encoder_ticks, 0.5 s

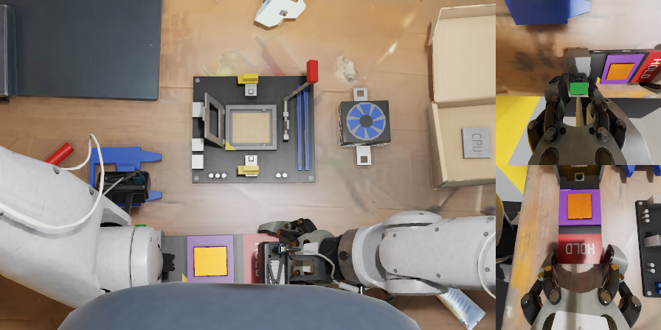R joints -4 -54 -55 -103 -40 -2 -12, 219 -33 19, -7 76 -64, 100 9 0, 88. L joints -24 -78 62 -127 -100 26 23, 204 142 71, 2 0 -100, 8 -100 1, 34. Camera 197 -6 1036, 16 1 -99, 6 -100 0
2008,1436,1424,880,1598,2026,1911,88,1773,1164,2752,609,912,2346,2311,34

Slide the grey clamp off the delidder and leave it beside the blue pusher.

2008,1436,1424,880,1598,2026,1911,47,1742,1235,2872,572,1027,2295,2286,0
